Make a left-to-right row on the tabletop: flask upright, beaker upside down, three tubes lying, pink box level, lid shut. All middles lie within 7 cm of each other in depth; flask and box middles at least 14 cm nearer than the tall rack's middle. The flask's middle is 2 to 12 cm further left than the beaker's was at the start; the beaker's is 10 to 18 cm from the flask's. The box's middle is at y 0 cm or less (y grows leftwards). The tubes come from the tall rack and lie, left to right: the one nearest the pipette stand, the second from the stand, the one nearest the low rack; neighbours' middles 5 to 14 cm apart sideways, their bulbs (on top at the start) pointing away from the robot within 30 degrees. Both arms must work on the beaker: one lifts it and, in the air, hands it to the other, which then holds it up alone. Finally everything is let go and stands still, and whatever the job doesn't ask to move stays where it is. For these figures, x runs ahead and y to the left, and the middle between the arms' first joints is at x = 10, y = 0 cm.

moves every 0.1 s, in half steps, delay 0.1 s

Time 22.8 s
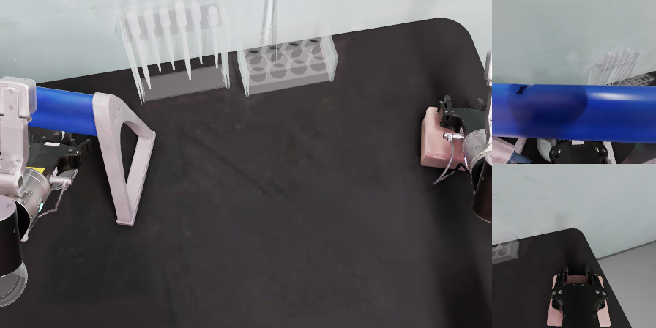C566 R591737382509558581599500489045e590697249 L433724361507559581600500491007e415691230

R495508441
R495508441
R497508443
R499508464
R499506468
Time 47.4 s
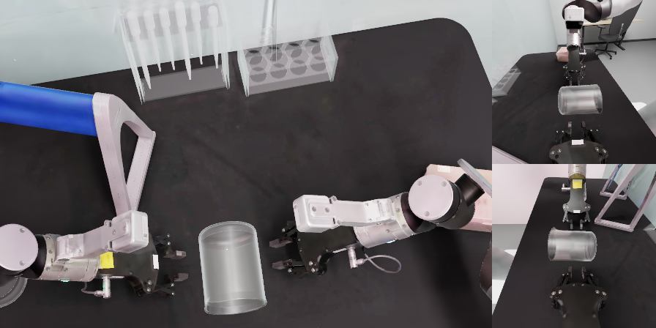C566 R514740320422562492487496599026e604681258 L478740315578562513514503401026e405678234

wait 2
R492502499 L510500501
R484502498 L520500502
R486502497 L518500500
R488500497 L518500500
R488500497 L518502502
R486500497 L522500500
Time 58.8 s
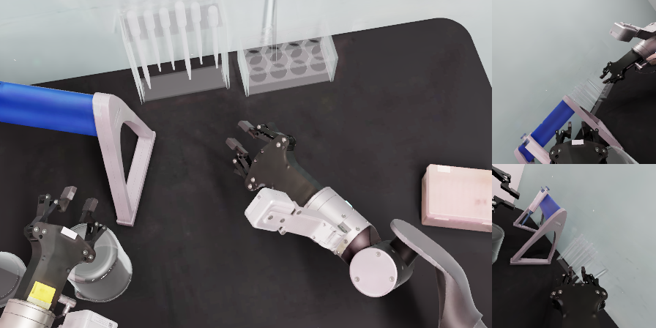C566 R501701354432506573557440557023e601692248 L452695326527501596570569480026e389671203

R521474550478512518500 L540488542494482475500
R520464562478516524500 L558482550495478471500e560584550
R512472561480516524500 L558482550495478469500e571584553
R501482558482518524500 L556486547495478467500
R493486558481520526500 L556490547495478469500
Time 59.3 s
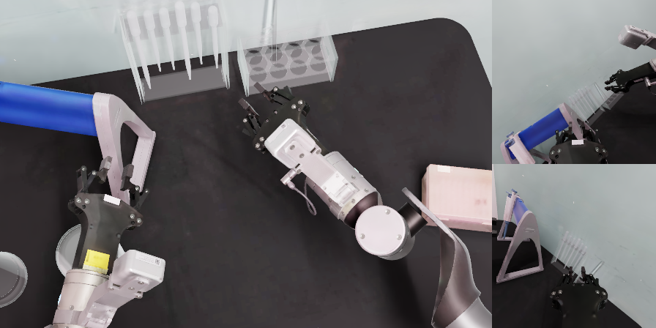C566 R505697367441510580573464558023e594693252 L463694337508503600587549491023e403687215

R481492554483520529495 L555486551495478469500
R479496556485522527495 L555484551495478469500
R477500554485522527495 L547486557497478470495
R475498554485522527500 L542490562497478470495
R482498542488518521500 L519496570498478474495
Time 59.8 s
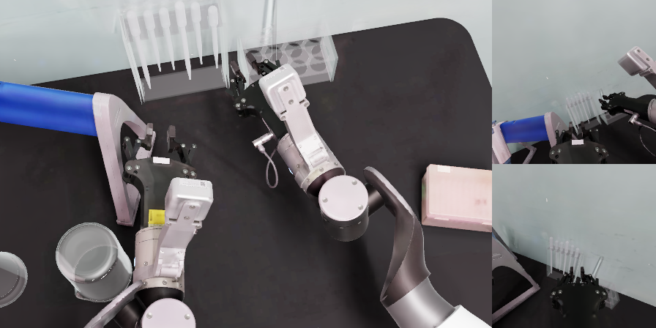C566 R500698378453510588587488548018e580696256 L474693349491508599596527506021e424698227

R485494531493512515500 L505498575500480476500
R494496524495508512500 L494500562502484482500
R497494512497504506500 L489500557503486484500
R499492506 L483504555503488486500
R500494504 L481502550503488488500
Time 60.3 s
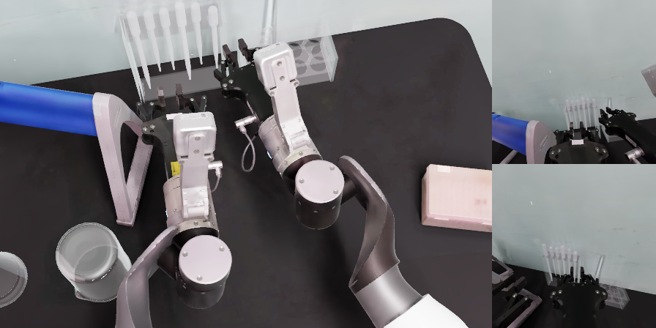C566 R498699384459511590591500542017e570696258 L475694364478510597597510521017e441698238

R500494502 L486500541503492492500
R502496502 L491498531503494494500
R502496502 L492498525503494494500
R502496502 L492498521503496494500e500480524
R502496502 L492496517501496494500e494478524
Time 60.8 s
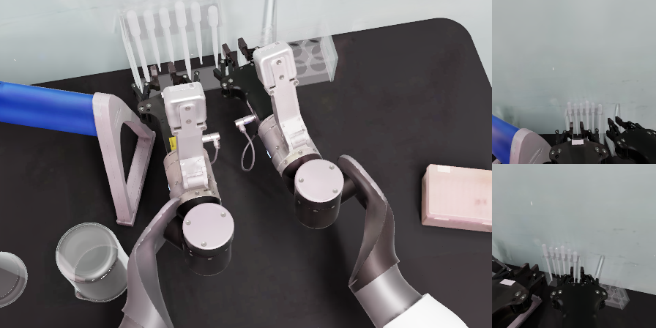C566 R498698384459511590591500541017e570696259 L472696373473511596596504527017e446695243

R500496502 L490492517
R500496502 L492494517502496498500
R500496502 L495496516502496496500
R500496502 L497496516
L497494510e495486512
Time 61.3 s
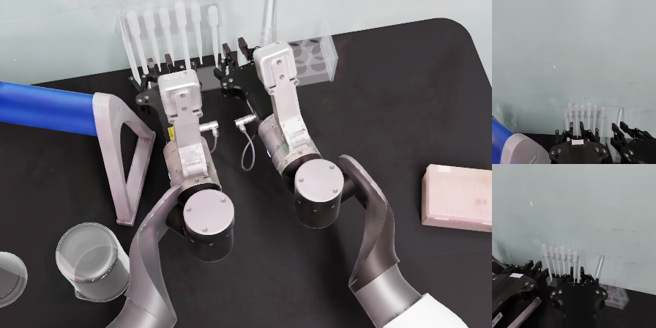C566 R498698384459511591591500541017e570696259 L471696377470511595595501530017e447691247

L498494504e493490509
L496490504
L496494502
L496494502
L496494502
L496494502
L498494502
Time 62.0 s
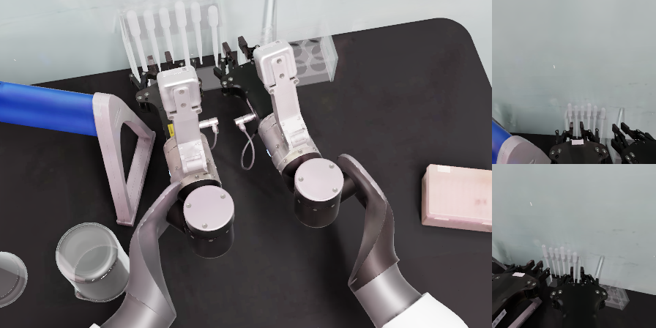C566 R498698384459510591591500541017e570696259 L471696377470511595595501530017e447690248

L498494502
hold
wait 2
L493498515
L485502531
L479502534
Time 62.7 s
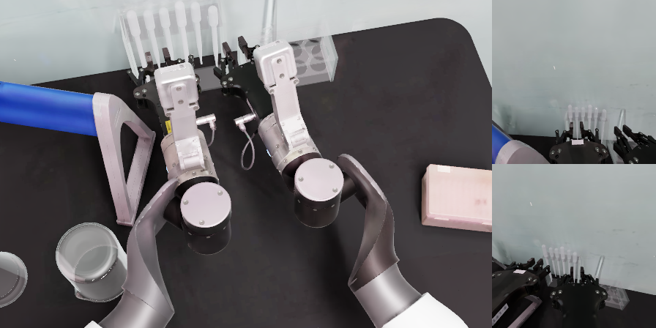C566 R498698384459510591591500541017e570696259 L469695379470510595595501530017e446689249

L479502530
L477502528
L475504526e494476520
L478502524e494474520
L478498524
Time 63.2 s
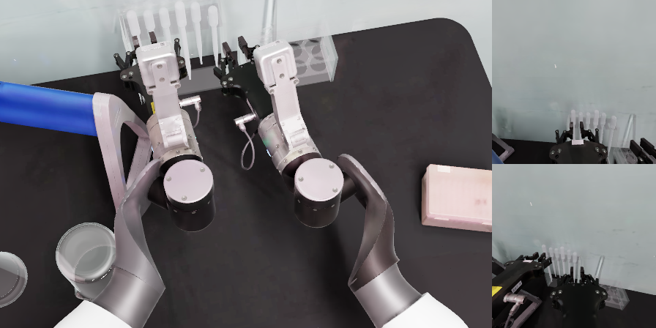C566 R498698384459510591591500541017e570696259 L464696387470511595595500530017e448684253

L484502525
L492504525
L498500516
L497500512
L497502514
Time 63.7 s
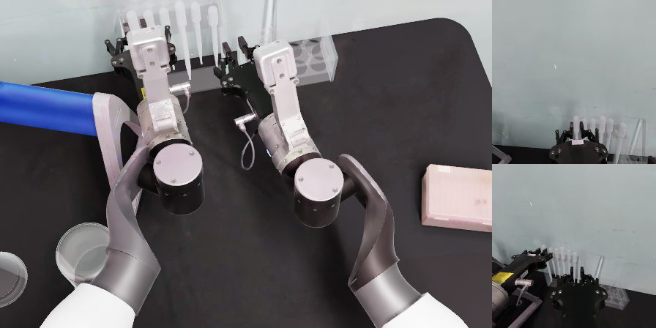C566 R498698384459510591591500541017e570696259 L461697391470510595595501530017e449680256

L497502516
L497500516
L497502514e511476515
L497502514e511474515
L499496512
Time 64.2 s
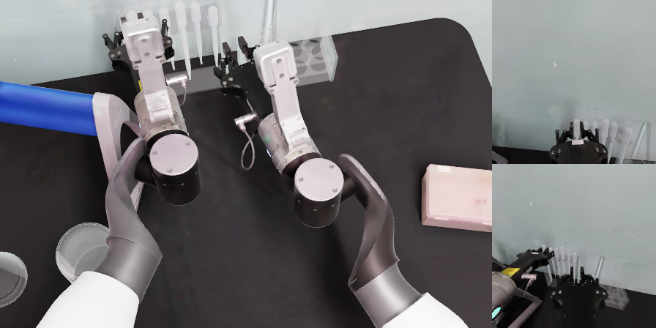C566 R498698384459510591591500541017e570696259 L460698395470511595595500530017e452676259

L501496506
hold
L502502500500500498483
L502502500500500498483
L502500500500500500491
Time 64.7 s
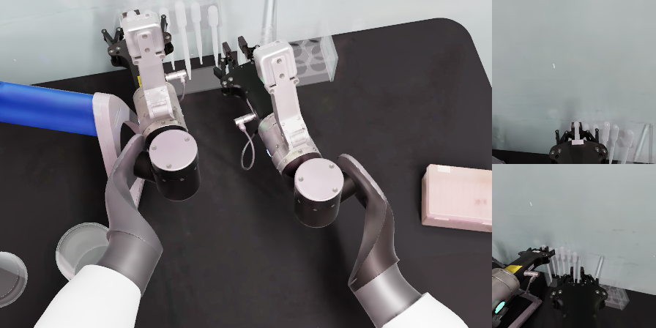C566 R498698384459510591591500541017e570696259 L459697396470511595595500530009e453674260

L502500500500500500493
L502500500500500500493
L500500500500500500493
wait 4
L503494488498500500493
L504488478496500500493
L507492465492500497493
L508498457488500497493
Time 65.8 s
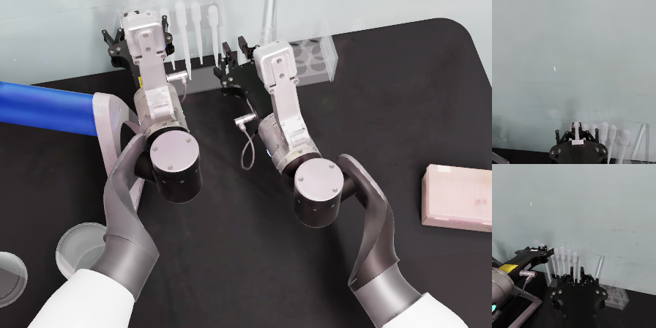C566 R498698384459510591591500541017e570696259 L460695393470512595595500530008e449676258

L522500456486500497493
L534502459486500495493
L542504456485502493493
L541508452481504492493e483508492
L532516441477506492493e473510487
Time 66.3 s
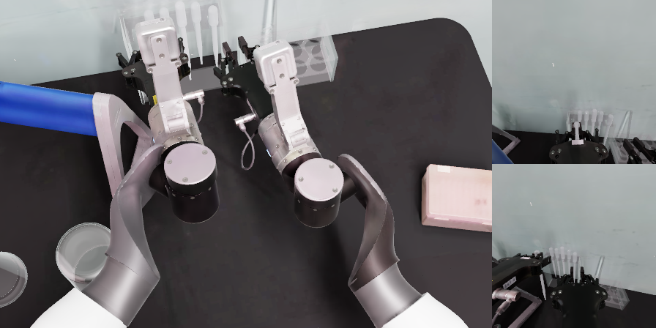C566 R498698384459510591591500541017e570696259 L467695382471526592595500530008e443681255

L526516434474506494493
L517516447478504494493
L517522449476506494493
L516532439471506493493
L510524457478504494493
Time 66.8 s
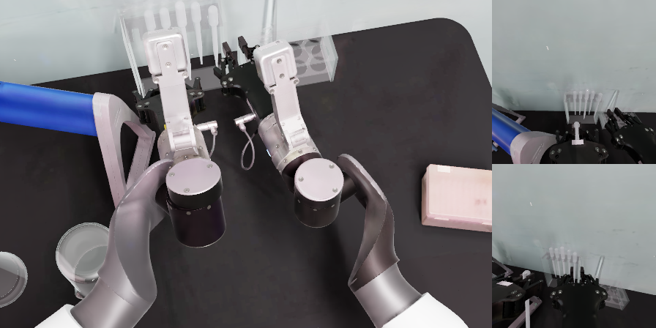C566 R498698384459510591591500541017e570696259 L473700368478548585597501525008e439684252

L508530463476506494493
L504548454469506493493
L505558452465506493493
L504562454465506493493
L504560456464508495493
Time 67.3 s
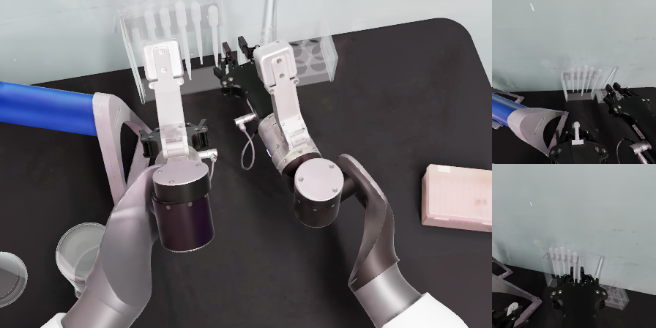C566 R498698384459510591591500541017e570696259 L476710356486570570598500520008e439686250

L502562456464508495493
L504566462467506493493
L503572466471504493493e491488507
L500548478482502498493e481480510
L491544493490500503493
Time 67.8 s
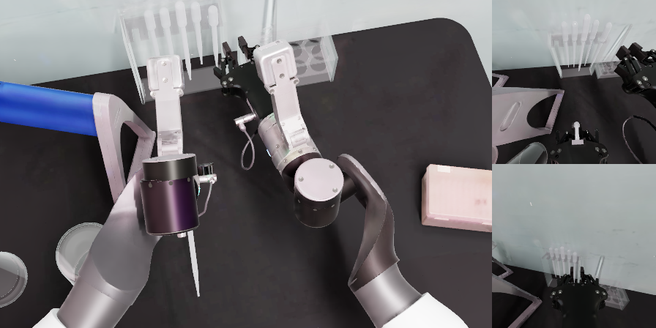C566 R498698384459510591591500541017e570696259 L478726347494587549599499513008e439686250

L496558496488500501493
L497570494488500499493
L499560494492500499493e493490505
L499550494494500501493e491488507
L492526499
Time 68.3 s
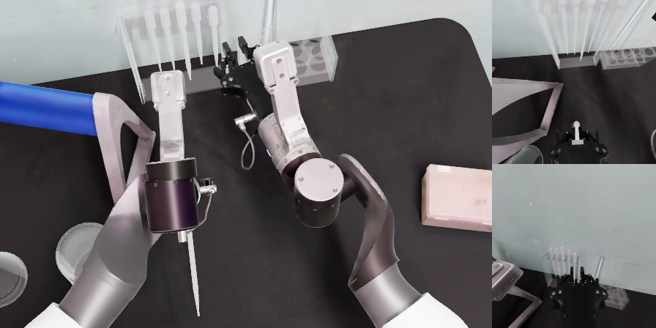C566 R498698384459510591591500541017e570696259 L478740346495591542599499513008e438684251

L494520501
L498524500
L498526498498500500493
L500522496
L500522496e495492506
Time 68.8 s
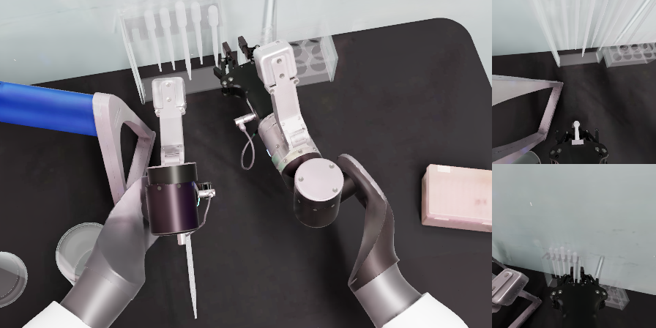C566 R498698384459510591591500541017e570696259 L477744346495591541599500513007e438683252

L500522496e495492506
L494518499
L494516499
L496512500
L498508498
